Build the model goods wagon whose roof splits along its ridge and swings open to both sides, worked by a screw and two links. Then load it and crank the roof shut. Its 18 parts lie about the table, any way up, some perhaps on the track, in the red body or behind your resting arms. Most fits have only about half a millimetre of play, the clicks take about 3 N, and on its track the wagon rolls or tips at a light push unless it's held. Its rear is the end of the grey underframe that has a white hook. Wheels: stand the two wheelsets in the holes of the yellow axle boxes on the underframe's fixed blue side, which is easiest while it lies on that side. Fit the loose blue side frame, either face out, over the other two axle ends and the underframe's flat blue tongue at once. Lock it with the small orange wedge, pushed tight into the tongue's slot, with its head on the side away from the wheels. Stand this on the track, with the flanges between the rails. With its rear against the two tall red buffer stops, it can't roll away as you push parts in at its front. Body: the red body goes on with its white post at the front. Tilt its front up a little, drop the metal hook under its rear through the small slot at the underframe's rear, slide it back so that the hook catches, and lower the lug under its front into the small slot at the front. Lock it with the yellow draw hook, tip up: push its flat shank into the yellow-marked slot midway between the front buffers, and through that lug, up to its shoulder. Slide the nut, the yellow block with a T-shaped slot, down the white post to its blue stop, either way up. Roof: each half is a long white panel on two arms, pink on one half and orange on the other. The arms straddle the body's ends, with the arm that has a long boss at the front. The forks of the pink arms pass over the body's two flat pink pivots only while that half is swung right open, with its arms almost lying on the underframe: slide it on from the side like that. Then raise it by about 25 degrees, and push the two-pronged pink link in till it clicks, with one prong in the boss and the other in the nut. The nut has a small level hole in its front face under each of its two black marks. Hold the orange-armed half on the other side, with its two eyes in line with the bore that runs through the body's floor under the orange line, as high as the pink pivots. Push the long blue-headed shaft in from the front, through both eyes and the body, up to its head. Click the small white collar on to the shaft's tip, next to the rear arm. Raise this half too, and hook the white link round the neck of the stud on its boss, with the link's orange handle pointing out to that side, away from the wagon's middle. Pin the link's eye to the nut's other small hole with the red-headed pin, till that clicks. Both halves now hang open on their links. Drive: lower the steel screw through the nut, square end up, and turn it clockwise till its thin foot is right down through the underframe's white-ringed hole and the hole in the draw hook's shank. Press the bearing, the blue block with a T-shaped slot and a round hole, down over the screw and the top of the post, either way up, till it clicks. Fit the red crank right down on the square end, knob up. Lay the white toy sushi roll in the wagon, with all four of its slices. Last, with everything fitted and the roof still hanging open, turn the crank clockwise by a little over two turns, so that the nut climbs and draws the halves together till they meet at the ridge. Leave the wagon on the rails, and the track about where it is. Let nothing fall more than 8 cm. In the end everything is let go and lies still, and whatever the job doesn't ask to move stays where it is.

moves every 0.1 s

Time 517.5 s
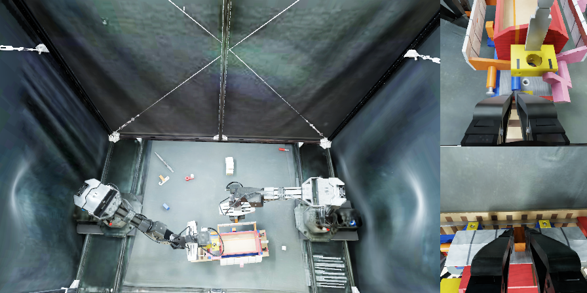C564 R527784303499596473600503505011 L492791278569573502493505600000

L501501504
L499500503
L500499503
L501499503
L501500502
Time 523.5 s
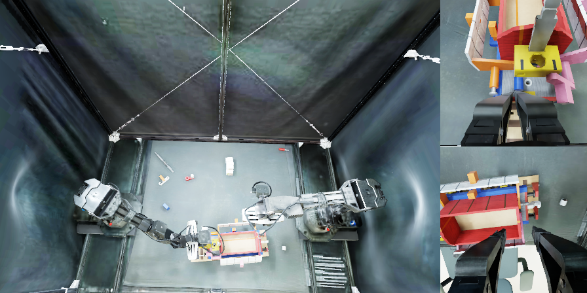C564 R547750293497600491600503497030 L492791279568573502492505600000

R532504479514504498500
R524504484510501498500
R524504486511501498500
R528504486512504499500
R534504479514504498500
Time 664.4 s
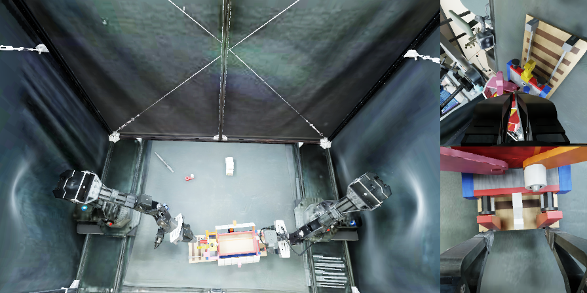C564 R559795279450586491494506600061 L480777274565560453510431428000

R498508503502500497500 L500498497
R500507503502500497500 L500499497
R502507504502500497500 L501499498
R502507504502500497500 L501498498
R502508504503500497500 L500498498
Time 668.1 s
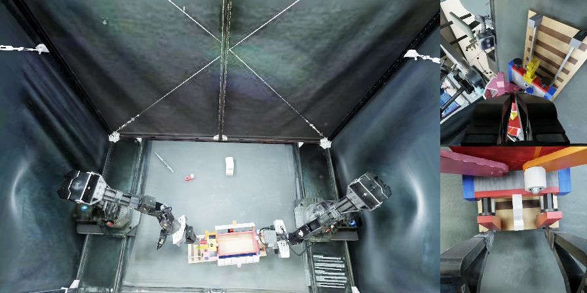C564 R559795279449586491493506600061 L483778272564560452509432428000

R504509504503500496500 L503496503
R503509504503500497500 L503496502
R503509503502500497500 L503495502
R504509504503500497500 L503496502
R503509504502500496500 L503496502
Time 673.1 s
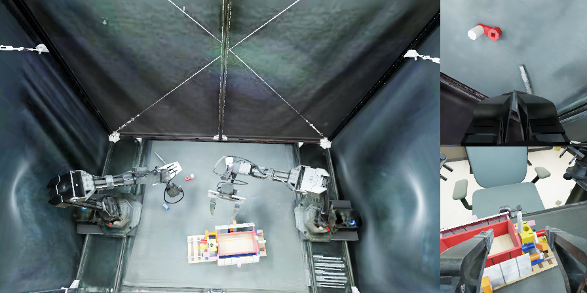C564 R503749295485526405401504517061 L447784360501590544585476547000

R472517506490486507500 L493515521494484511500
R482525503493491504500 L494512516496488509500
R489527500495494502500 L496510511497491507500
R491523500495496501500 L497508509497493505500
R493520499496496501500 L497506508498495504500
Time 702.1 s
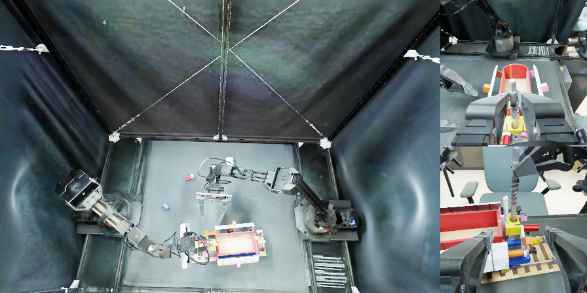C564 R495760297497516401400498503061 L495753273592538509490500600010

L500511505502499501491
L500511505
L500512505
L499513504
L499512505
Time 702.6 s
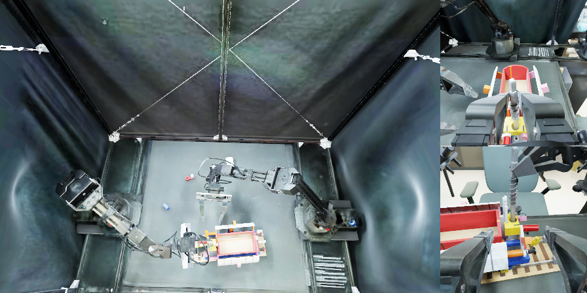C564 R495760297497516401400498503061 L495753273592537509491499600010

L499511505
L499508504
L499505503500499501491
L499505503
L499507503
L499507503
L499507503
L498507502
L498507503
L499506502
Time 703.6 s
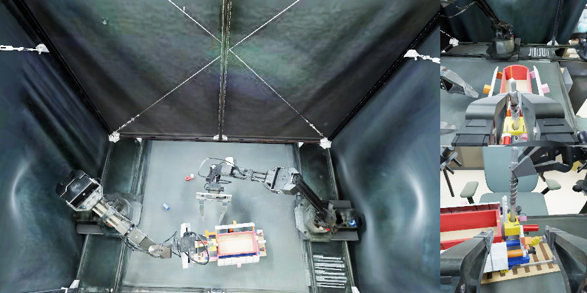C564 R495760297497516401400498503061 L495753273592537510490500599010

L499506501
L499505502
L499506503
L499506503
L499506501
L499506503
L499505501
L499506502
L499505503
L499506502
L499505501
L499506502
L499506503
L499505501
L499506502
L499505502
L499505502
L499505502
L499505502
L499505502
L500502502
L500498502
L500495502
L500491503499500500491
L500491500
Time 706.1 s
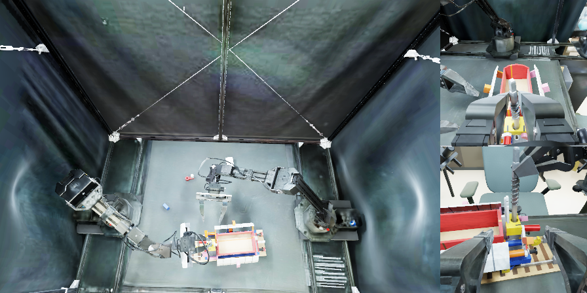C564 R495760297497516401400498503061 L495753273592539509490500599010

L500489498
L501495497500500499491
L503499496
L502502499501500500491
L501505502
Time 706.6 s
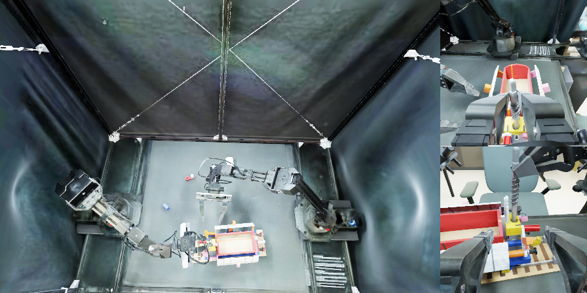C564 R495760297497516401400498503061 L495753273592539510489500599010

L500502502
L499498503500500499491
L499502502501500500491
L499506499
L500504497
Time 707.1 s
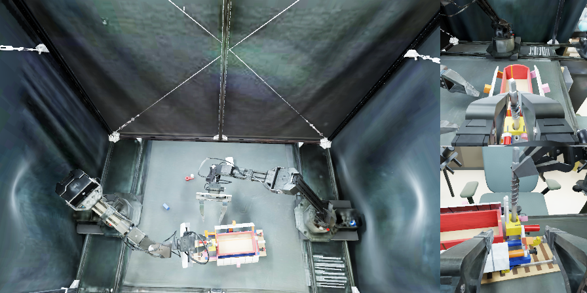C564 R495760297497516401400498503061 L495753273592538510490500599010

L502500495
L501501496
L501500495
L499501499
L498499503499500500491
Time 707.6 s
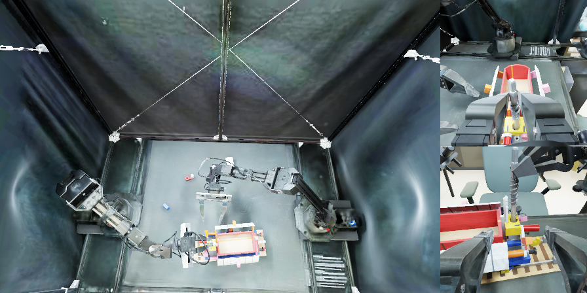C564 R495760297497516401400498503061 L495753273592538510489499599010

L498500503
L498500503
L499500505
L500501504
L501501500
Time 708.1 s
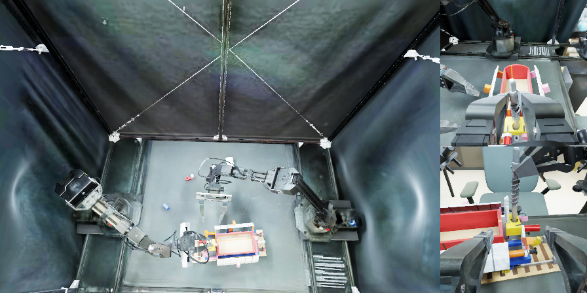C564 R495760297497516401400498503061 L495753274592538509490500599010

L502503497
L502504496
L501504496
L500507497501501501491
L499510498
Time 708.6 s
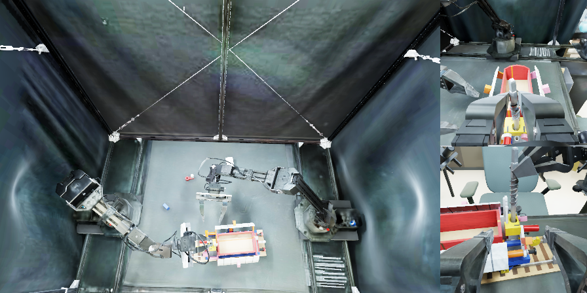C564 R495760297497516401400498503061 L495753273592537510489500599010

L497514498502501502491
L497512499
L497512499
L497512499501500503491
L498509499
L499505500500500502491
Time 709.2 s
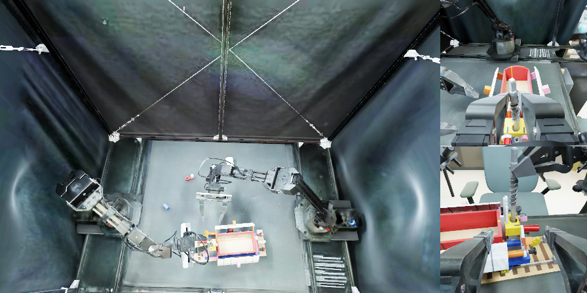C564 R495760297497516401400498503061 L495753273593536510490499599010

L499506500
L499506500
L498507499
L499507500
L499508500
L499507500
L499507500
L499507499
L498507500
L499507500
L499507499
L499507499
L499507500
L499507500
L499507500
L499507500
L500505500
L501503500500500504491
L501503500500500505491
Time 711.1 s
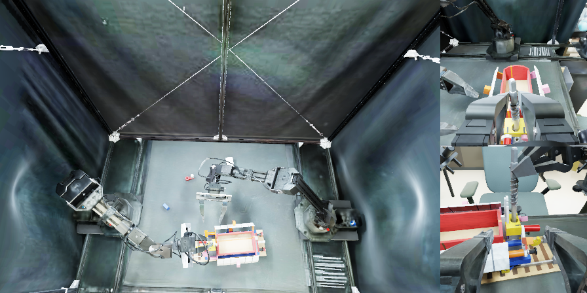C564 R495760297497516401400498503061 L495753273592538510490498600010

L502502501499499505491
L503500501499499504491
L503499501499500504491
L502498500499500502514
L503492498499500500513
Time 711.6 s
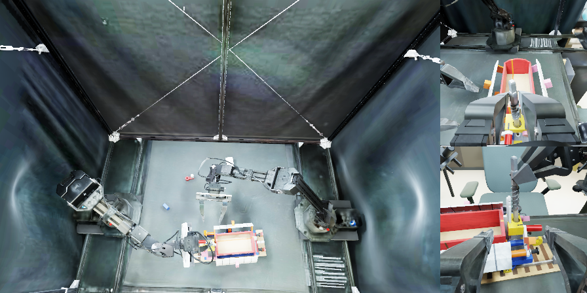C564 R495760297497516401400498503061 L495755274589545510490498599016

L504490497499500498510
L504490497
L504490498
L503490497
L504489497499501504500
L504487497497501510500
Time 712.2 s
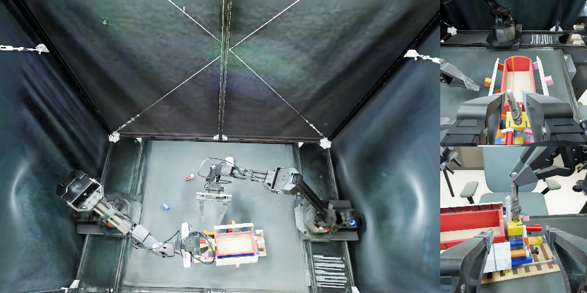C564 R495760297497516401400498503061 L495756274586550510490496599021

L504485497495500513500
L504485497494499514500
L504485496494499515500
L503486496494499515500
L503486496494499515500
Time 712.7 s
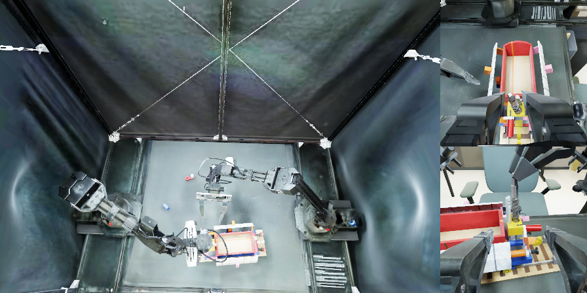C564 R495760297497516401400498503061 L495753274570571509490497599021

L503486496494499514500
L503487496495499515500
L503487496495500515500
L504487497495500514500
L504486498495500514500
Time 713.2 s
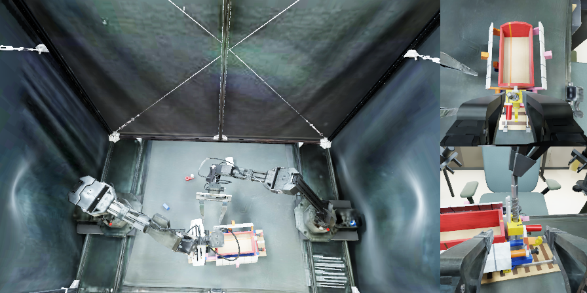C564 R495760297497516401400498503061 L496752274550586506490499599021

L503488497496500515500
L503486498496500514500
L503487497496500514500
L503487498496499514500
L503488498496500513500
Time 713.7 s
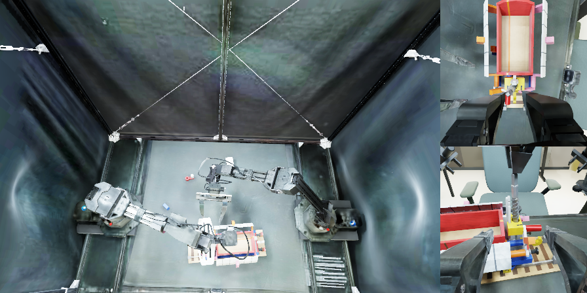C564 R495760297497516401400498503062 L496751273522598502489500599021

L502488499497500511500
L503489499497500509500
L503490499497501508500
L503490499497501508500
L502489500497500508500
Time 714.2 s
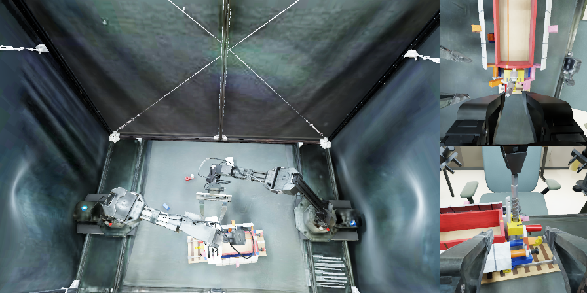C564 R495760297497516401400498503062 L497751273503600499488501599021

L502489499497500508500
L502488499497500507500
L501488499498501503500
L501489499
L501487497499501497500
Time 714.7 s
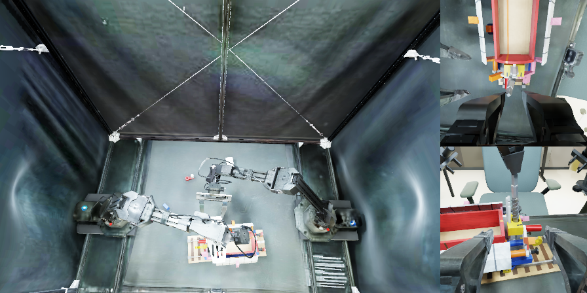C564 R495760297497516401400498503062 L497751274491600498488501599021

L501486497499500496500
L500487497499500496500
L501487498499500496500
L500487497499501496500
L501487498499500496500
L500487497499500496500
L501487498499500496500
L501487498499500496500
L500487497499501496500
L500487497499501496500
L501487497499500496500
L501487498499500496500
L501487498499500496500
L501488498499500496500
L501487497499501496500
L501487497500480496509
L501487497502459497509
L501487497503447497505
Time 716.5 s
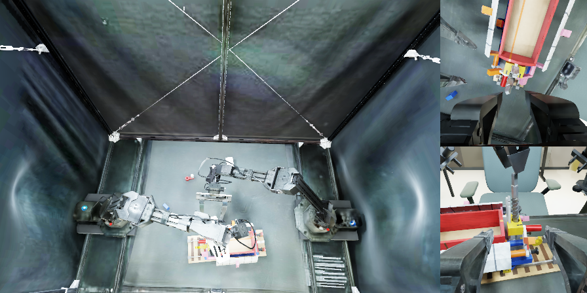C564 R495760297497516401400498503062 L496751273492600498465499593029

L501487499503445497500
L501489500503445497500
L500488500503445497500
L499486500503445497500
L499484500503445497500
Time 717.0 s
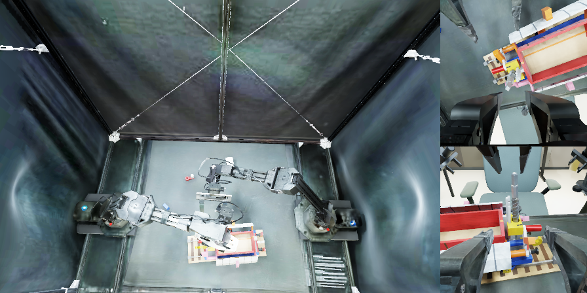C564 R495760297497516401400498503062 L496752270491600501403491521029

L499483501503444496500
L499484501503445496500
L498484501503445497500
L498485501503445497500
L496487500501466496500
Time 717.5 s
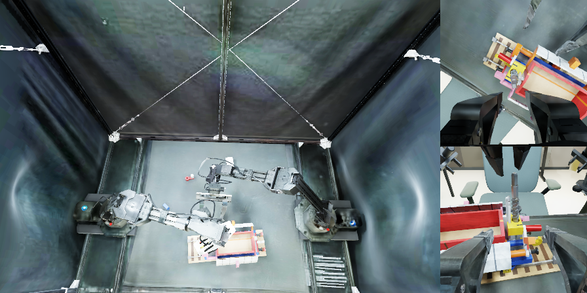C564 R495760297497516401400498503062 L497752268491600502421494439029

L495490498500486493500
L495493497500497493500
L496494497500500493500
L496493496499501494500
L496492494499501494500
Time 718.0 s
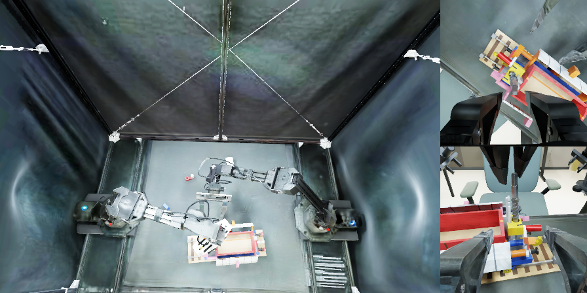C564 R495760297497516401400498503062 L496755269495600502426497433029

L496492494499501494500
L496493494500501494500
L496490495500501495500
L497488495499501496500
L498487496499501497500
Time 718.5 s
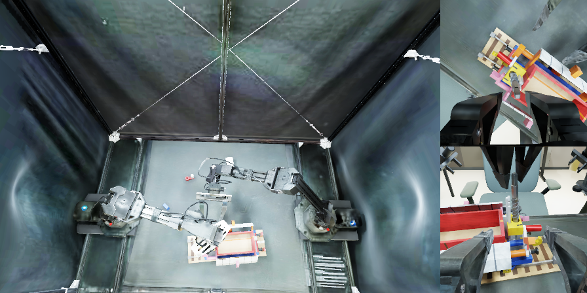C564 R495760297497516401400498503062 L496757268498600502426499433029

L499488496499501497500
L499489497499501497500
L499488497499501497500
L499488497
L499487497
L499489497
L499487497499501497500
L499489497
L499489497
L499489497
L499488498
L499489497
L499489497
L499491498
L500494498
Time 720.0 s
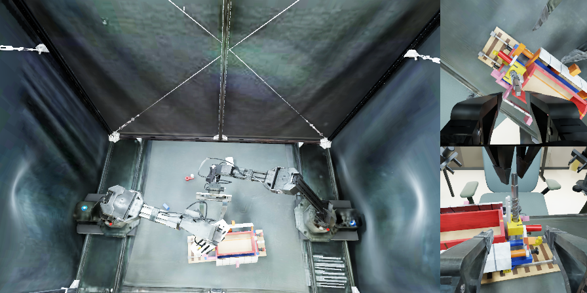C564 R495760297497516401400498503062 L496755268499600501426500433029

L500496498
L500496498
L500496498
L500497498
L500497498
L501498498
L501498498
L500498498
L500497498
L500497498
L500498499
L500498499
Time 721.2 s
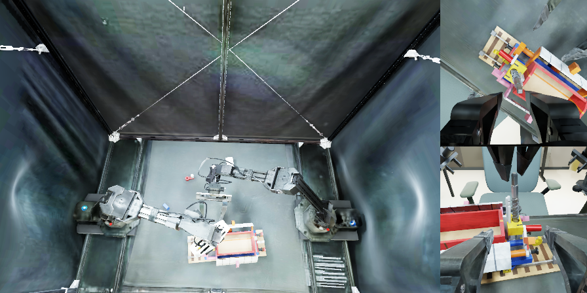C564 R495760297497516401400498503062 L495754268500600501425500434029

hold
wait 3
L502503502501499501500
L502506503
L501509504501499503500
L499513504501498504500
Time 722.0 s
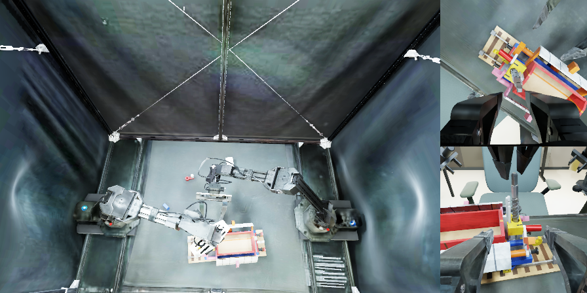C564 R495760297497516401400498503062 L495753267500600501425500434029

L498515504501498505500
L499513503501499504500
L499513504501499504500
L500509504501499502500
L500505502501500501500
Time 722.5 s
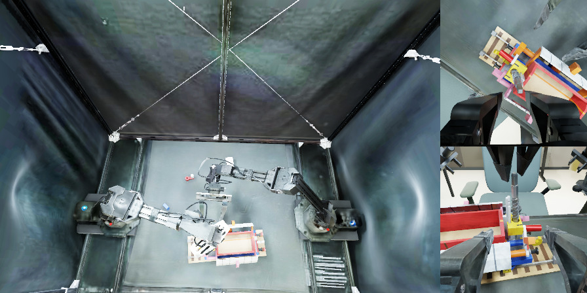C564 R495760297497516401400498503062 L495754267499600501425500434029

L500506502501500501470
L500506503501499502470
L500505502500499501484
L499506502
L499505503
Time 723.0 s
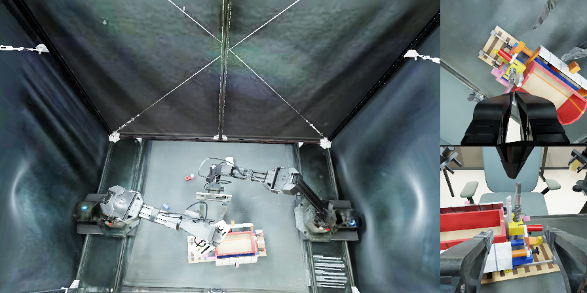C564 R495760297497516401400498503062 L496754267500600501425500434000

L499506503
L498506502
L498505503
L498505503
L499505503
L498505502
L499505503
L498505503
L498505502
L499505503
L498505503
L498506502
L498505503
L498505502
L498505503
L499507504501499503524
L499509506501499503524
L495506503501502500517
